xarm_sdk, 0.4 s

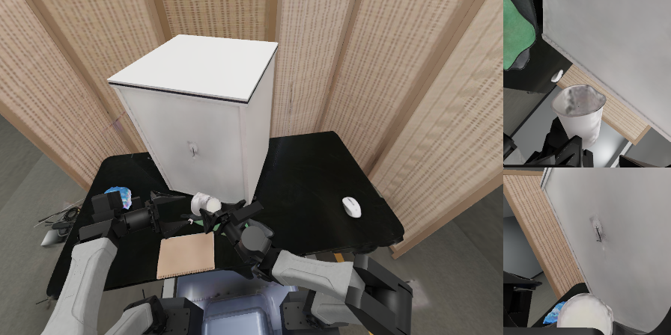R 261 68 256, 81 56 16, 58 -72 -39, 58. L 240 137 290, 47 -84 -27, 62 10 78, 74. Camera -66 -52 817, 66 -2 -75, -5 -100 -1
right.set_servo_cartesian([261.1, 67.5, 255.9, -67.6, -64.7, -75.6])
right.set_gripper_position(670)
left.set_servo_cartesian([239.5, 136.7, 289.5, 108.9, 34.9, 40.3])
left.set_gripper_position(850)

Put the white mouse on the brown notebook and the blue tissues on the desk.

right.set_servo_cartesian([261.1, 66.7, 259.9, -67.1, -63.2, -76.6])
right.set_gripper_position(646)
left.set_servo_cartesian([240.5, 136.7, 283.5, 110.7, 38.0, 41.9])
